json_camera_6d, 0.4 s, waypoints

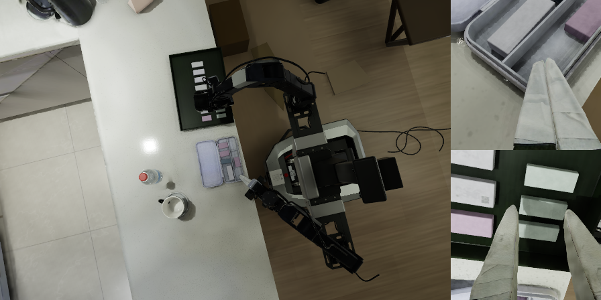R -28 -191 1209, -4 -2 100, 95 -32 4, 31. L 78 125 1207, -71 -53 46, 63 -78 7, 0. Camera 1234, 0 -9 -100
{"right": {"position": [-0.028, -0.191, 1.209], "rotation": [-0.324, -0.946, -0.031, 0.945, -0.325, 0.036], "gripper": 0.031}, "left": {"position": [0.078, 0.125, 1.207], "rotation": [-0.314, -0.338, -0.887, 0.627, -0.776, 0.074], "gripper": 0.000}}

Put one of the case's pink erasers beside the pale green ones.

{"right": {"position": [-0.017, -0.138, 1.197], "rotation": [-0.692, -0.716, -0.092, 0.710, -0.698, 0.090], "gripper": 0.031}, "left": {"position": [0.082, 0.128, 1.215], "rotation": [-0.334, -0.355, -0.873, 0.634, -0.770, 0.071], "gripper": 0.000}}
